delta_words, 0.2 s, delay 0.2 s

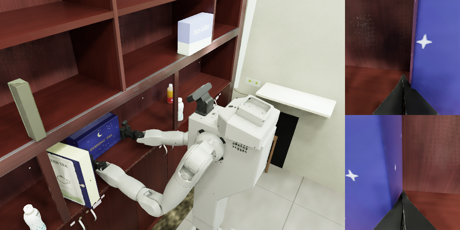R -419 1215 1573, -87 7 50, 50 -1 87, 0. L -628 1211 1255, -89 7 44, 45 1 90, 0. Base. Camera 1292, 0 56 83, 100 0 0

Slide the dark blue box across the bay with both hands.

R right 31 up 1 away 33 cw 2 L right 28 down 2 away 38 cw 4 B500500500
